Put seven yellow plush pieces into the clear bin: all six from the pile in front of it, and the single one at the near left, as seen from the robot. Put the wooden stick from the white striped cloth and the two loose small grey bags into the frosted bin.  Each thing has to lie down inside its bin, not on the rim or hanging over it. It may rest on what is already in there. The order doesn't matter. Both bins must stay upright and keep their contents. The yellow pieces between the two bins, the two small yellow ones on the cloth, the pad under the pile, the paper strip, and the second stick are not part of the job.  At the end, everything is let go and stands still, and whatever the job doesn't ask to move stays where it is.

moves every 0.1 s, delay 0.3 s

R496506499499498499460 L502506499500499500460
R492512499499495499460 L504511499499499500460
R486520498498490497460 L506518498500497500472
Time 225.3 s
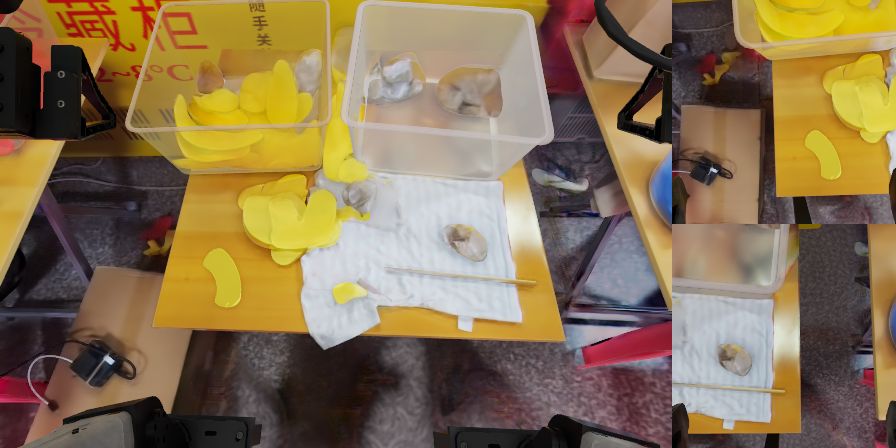C563 R576563309500587548600501499098 L440565312505588548600497494098

R482523498499486495463 L510520497501497500489
R480525496499482494475 L511522494501496500495
R481526496499479493492 L511522494501495500500
R482525497498478492500 L510523495500493499500
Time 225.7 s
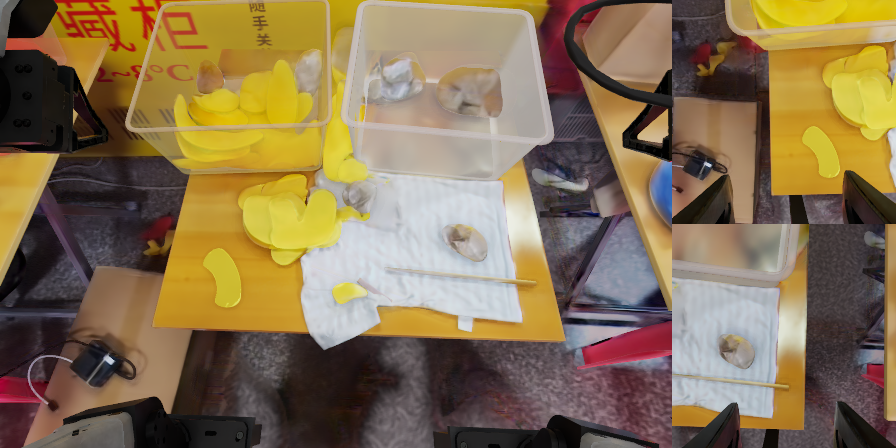C563 R573570309497590544600501504038 L441571312506590544600496496051

R482524497498477492500 L509524496500492499500
R484523498498476492500 L509524496499492499500
R485522498499476492500 L509524496499492499500
R486521498499475492500 L509523497500492499500
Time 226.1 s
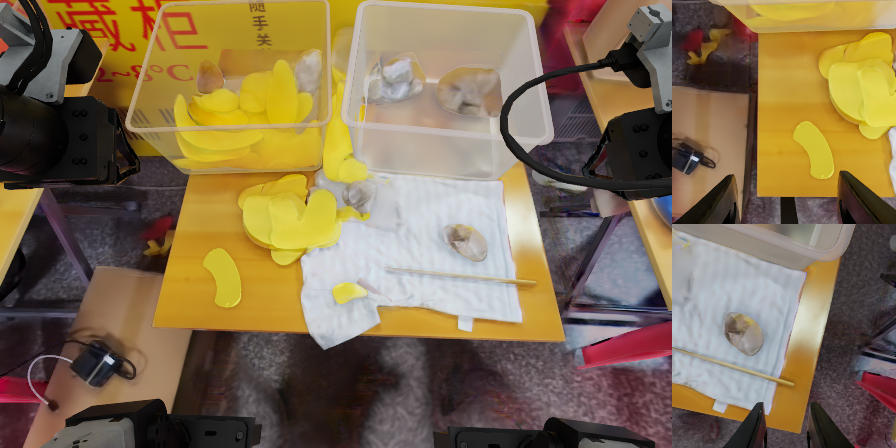C563 R566581307494592538597496525022 L445582310505591542600495500049

R486521498498475492500 L508524497500491500500
R486521499498475493500 L508524496500491500500
R486523500498475493500 L508524496499490499500
R486526500496476493500 L508524497499490499500
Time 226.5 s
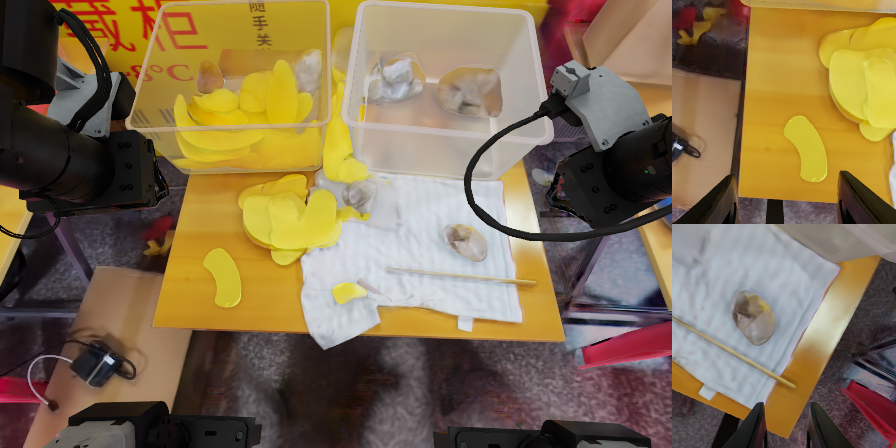C563 R561591306492595531588492548022 L448592309503593538600493507049

R486526499496476493500 L508524498500491499500
R487526500496476493500 L508525498499491499500
R487526499496475493500 L507526498498491499500
R487528500496475492500 L508527499498491499500
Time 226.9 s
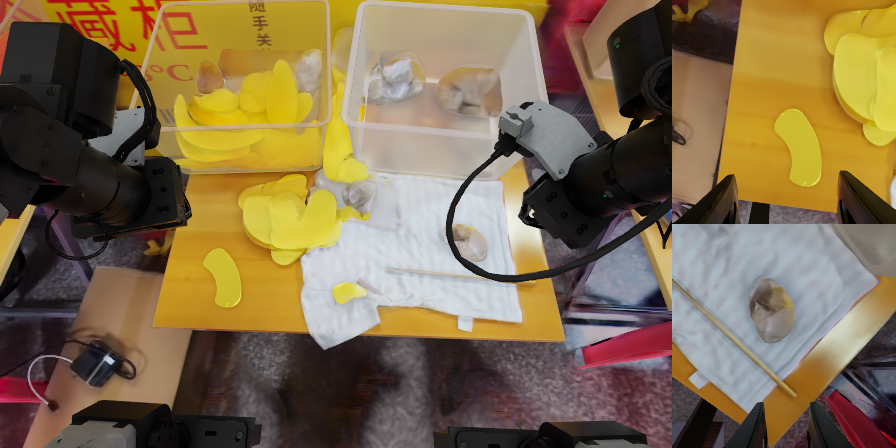C563 R556599305490596525573490568022 L451603307501594534599493515049

R487529499496475493500 L508530498498492499500
R487530499496475493500 L508531498498492500500
R488531499496476493500 L507530498497492500500
R488532499496477493500 L506528498498493500500
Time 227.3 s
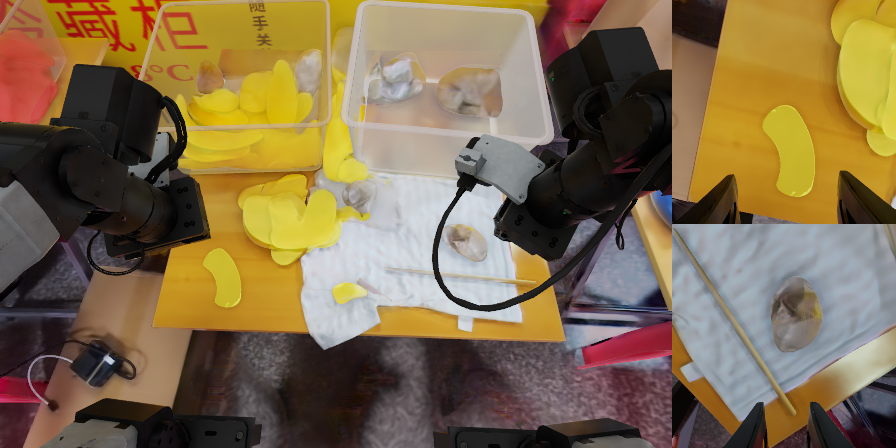C563 R551608304492598517553490584022 L453612306500595532597492524049

R490529498497480494500 L505525499498494500500
R492524498497483495500 L504520499499495500500
R494519499498487496500 L503516500500497501500
R495517500499489497500 L503513500500498501500
